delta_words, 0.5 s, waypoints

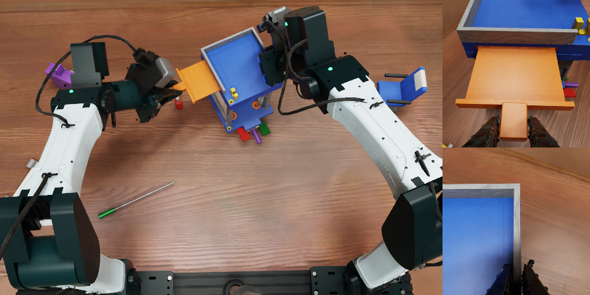R 101 684 444, -31 70 64, 90 0 44, 5. L -96 700 372, 78 49 39, 45 1 -90, 18. Camera 899, 0 95 33, 100 0 0

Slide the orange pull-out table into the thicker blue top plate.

R close 5 L right 4 away 2 tipaway 0 close 3
